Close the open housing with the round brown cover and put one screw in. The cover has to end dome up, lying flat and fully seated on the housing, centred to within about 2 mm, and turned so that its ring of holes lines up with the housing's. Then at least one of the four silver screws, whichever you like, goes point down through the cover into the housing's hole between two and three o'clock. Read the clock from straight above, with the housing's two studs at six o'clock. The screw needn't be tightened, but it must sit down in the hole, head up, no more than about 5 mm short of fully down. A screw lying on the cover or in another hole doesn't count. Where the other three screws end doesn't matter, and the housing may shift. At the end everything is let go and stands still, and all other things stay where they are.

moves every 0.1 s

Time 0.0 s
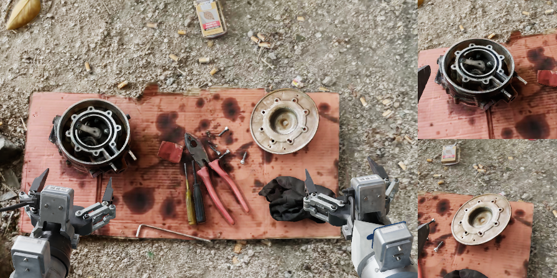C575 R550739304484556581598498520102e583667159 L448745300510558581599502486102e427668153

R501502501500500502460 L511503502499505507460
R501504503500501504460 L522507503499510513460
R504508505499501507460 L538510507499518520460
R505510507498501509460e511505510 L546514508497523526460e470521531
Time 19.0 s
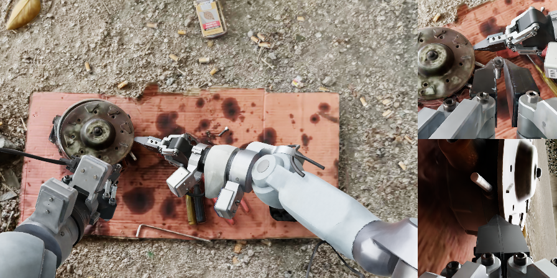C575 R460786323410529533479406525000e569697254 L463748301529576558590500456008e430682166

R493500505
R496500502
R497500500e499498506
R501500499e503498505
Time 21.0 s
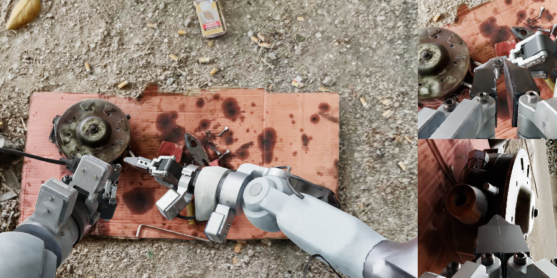C575 R456784312410529533479406525000e574697248 L463748301529576558590500456008e430682166

R488497494
R487497496
R489497496
R493499501
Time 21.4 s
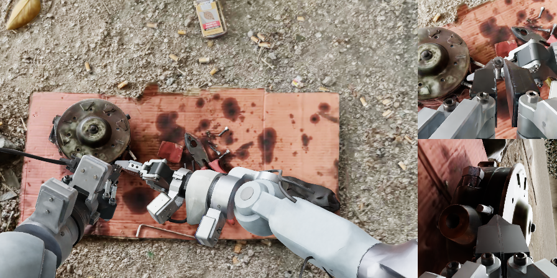C575 R452783310410529533479406525000e573698248 L463748301529576558590500456008e430682166

R496501506e496498509
R497500507e496498510
R498500505
R498500503
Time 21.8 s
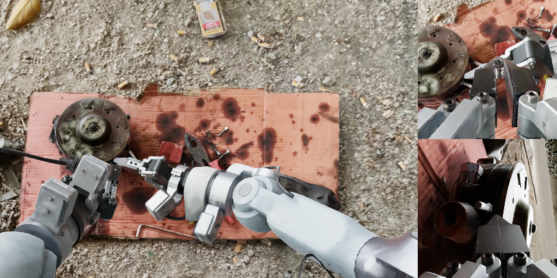C575 R452783312410529533479406525000e572697250 L463748301529576558590500456008e430682166

R500500499
R503499497
R504499495
R503500497
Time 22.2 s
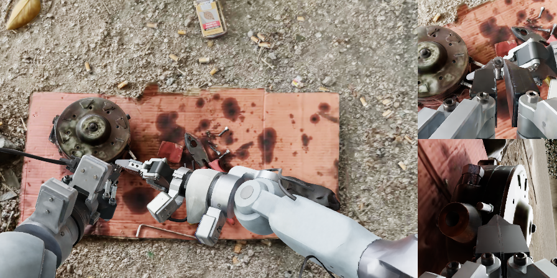C575 R453783310410529533479406525000e573697249 L463748301529576558590500456008e430682166

hold
hold
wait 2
R506499501492501502500 L497505509501498501494
R511498503484502504500 L494511519501496501494
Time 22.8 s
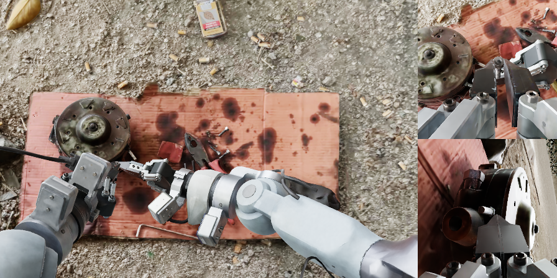C575 R454783310410529531481408533000e575697249 L462749303527576559590501457008e431684168

R519497510474504505500 L492519532502493501494
R521495514467505507500 L489525540503490502494
R521491521466506507500 L490529542503488502494e513522531
R520493525465507506500 L491531542503488502494e509520532
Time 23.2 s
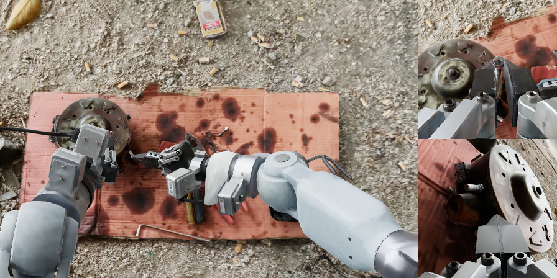C575 R461781315408533522494433574000e577696250 L457759320515573566596506472008e438692179

R518492530465507505500 L491535540505487502494
R516493533465507503500e494492524 L491537538505485502494
R511491538465507503500e488491530 L491543530505483502494e524513528
R509492539466507502500 L490544527508482503494e518511528
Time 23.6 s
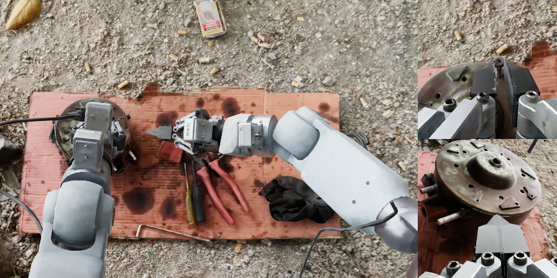C575 R467778327408536512505481598000e575693259 L451772336496566575599511496008e447698190

R507494536476506500500 L496541512504489502494
R506495531486504500500 L502535501499496500494
R503498517494502500500 L498517500e489502507
R502501508 L500506500e488501503
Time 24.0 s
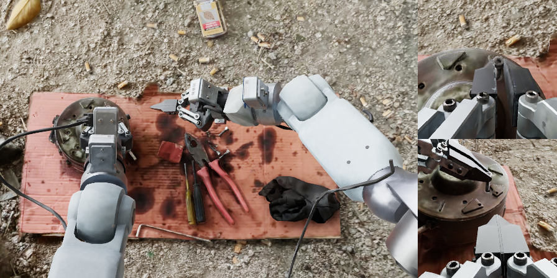C575 R470776337408537510510499599000e569691266 L450782338489565575599512503008e449700195

R501502501
L502500501
R498499500
R498499500
R498499501
R498499501
R498499500
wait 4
L500500499
L499501499
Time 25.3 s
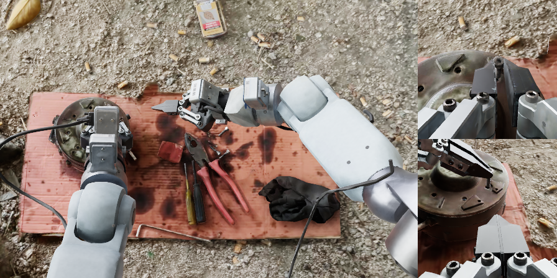C575 R470777337408538510510499599000e569691266 L450782338490565576599512503008e447700195

L499502499e480500501
L499503498e475500503
L500502500
L503503500
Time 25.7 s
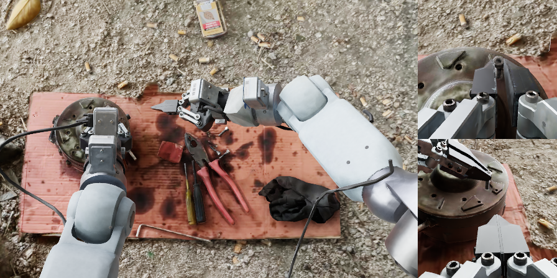C575 R470776337408538510510499599000e569691266 L450783338490565576599512503008e441700196

L501502500e488499502
Le488499502
hold
hold
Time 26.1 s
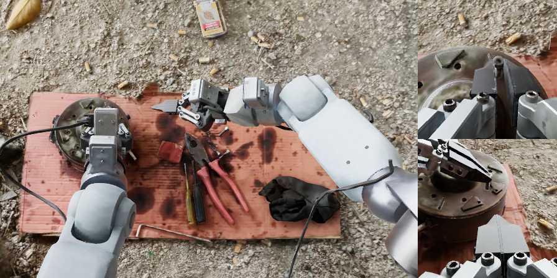C575 R470776337408538510510499599000e569691266 L450784338490565576599513503008e438700197

hold
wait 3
L500501500e483499504
L500502499e479498505
L500503500
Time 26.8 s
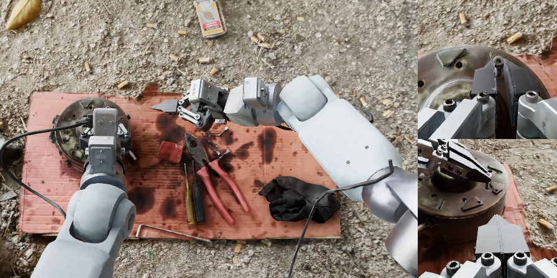C575 R470776337408538510510499599000e569691266 L450784338490565576599512503008e433699199

L502504499
L500503499
L500502499e492499502
L500502499e492499502
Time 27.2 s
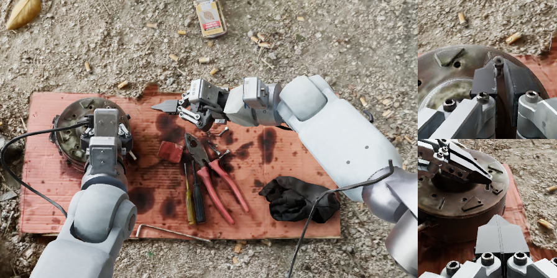C575 R470776337408538510510499599000e569691266 L450784338490564576599512503008e432699199

L501502499
L501502499
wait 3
L500501499
L500502499
L500503499
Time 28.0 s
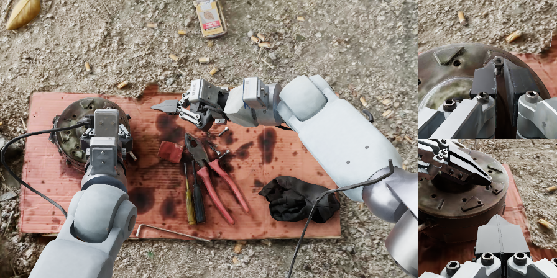C575 R470776337408538510510499599000e569691266 L450785338490564576599513503008e431699200

L500503499e487498505
L500502500500500499514e487498505
L501501500500501500509
L501499500501501500506
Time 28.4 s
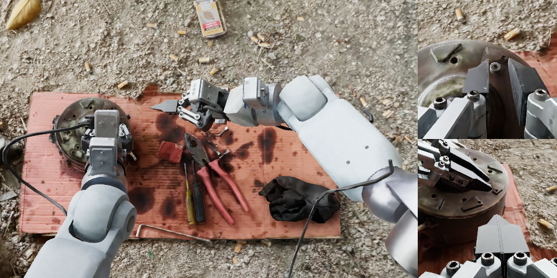C575 R470776337408538510510499599000e569691266 L450786338490565576599512503016e428699201

hold
hold
hold
L500491499
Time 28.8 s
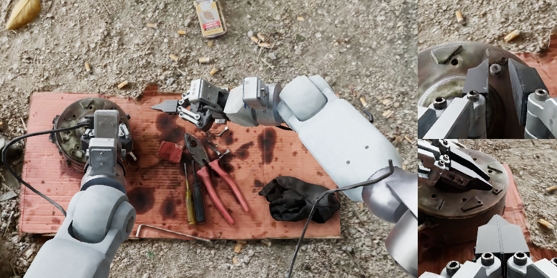C575 R470776337408538510510499599000e569691266 L450785337491564576599512502016e428699201

L502482498
L504466498
L504456496
L504459498e488494493
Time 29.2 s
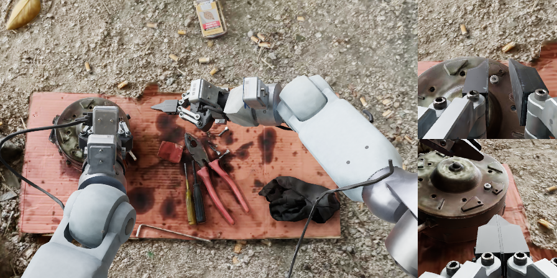C575 R470776337408538510510499599000e569691266 L452773336490565576599512502016e426697197

L503468499e487495497
L503483500
L502494500
hold
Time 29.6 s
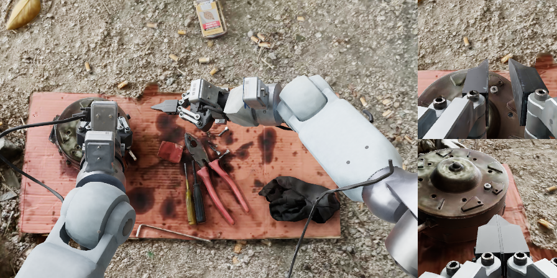C575 R470776337408538510510499599000e569691266 L452767336491564576599512502016e423696196

hold
hold
hold
hold
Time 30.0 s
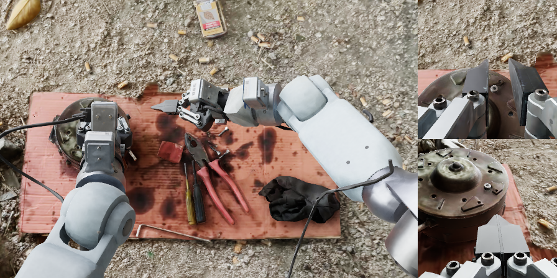C575 R470776337408538510510499599000e569691266 L452767336491564576599512502016e423696196

hold
hold
hold
hold
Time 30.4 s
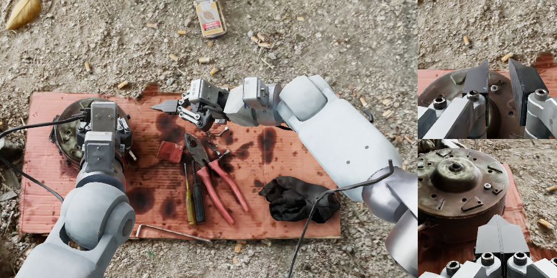C575 R470776337408538510510499599000e569691266 L452767336491564576599512502016e423696196

hold
hold
hold
hold
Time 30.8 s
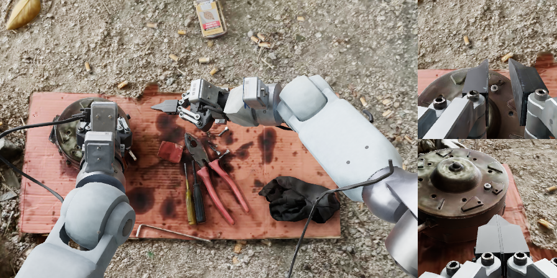C575 R470776337408538510510499599000e569691266 L452767336491564576599512502016e423696196

done
